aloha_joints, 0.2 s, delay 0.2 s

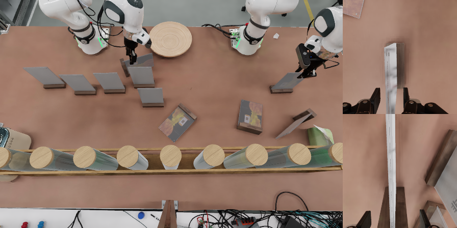R joints 24 -16 41 -155 -5 133 -44, 190 -230 140, 13 -25 -96, 93 37 3, 69. L joints 0 -28 31 -160 21 135 103, 313 706 181, 0 1 -100, -100 -2 0, 36. Camera 874 19 1046, -35 0 -94, -1 100 0
[0.003, -0.496, 0.541, -2.793, 0.366, 2.349, 1.791, 0.40, 0.425, -0.274, 0.714, -2.705, -0.083, 2.320, -0.761, 0.77]

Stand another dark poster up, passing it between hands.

[0.001, -0.604, 0.511, -2.728, 0.349, 2.176, 1.793, 0.40, 0.385, -0.165, 0.735, -2.702, -0.146, 2.380, -0.683, 0.73]
